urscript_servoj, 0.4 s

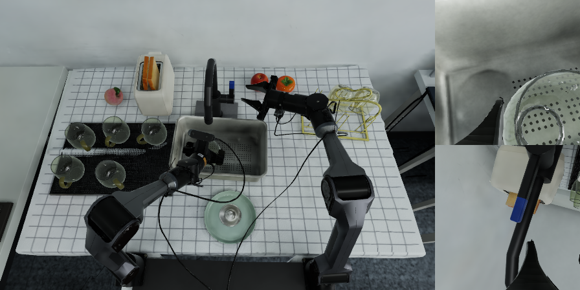R joints 4 120 -103 79 56 66, 518 -70 247, 42 86 -29, -89 32 -33, 39. L joints -38 103 -59 64 17 -80, 394 62 83, 65 -19 -73, -26 -96 1, 86. Camera 9 -1 937, 42 3 -91, 3 -100 -2
servoj([0.0711, 2.0883, -1.7891, 1.3720, 0.9746, 1.1515]) # right
rq_move(154) # right
servoj([-0.6621, 1.8049, -1.0367, 1.1084, 0.2945, -1.4010]) # left
rq_move(34) # left

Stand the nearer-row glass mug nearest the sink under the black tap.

servoj([0.0610, 2.1145, -1.8223, 1.4060, 0.9470, 1.1814]) # right
servoj([-0.6800, 1.8472, -1.0847, 1.1199, 0.3278, -1.4334]) # left
rq_move(138) # left
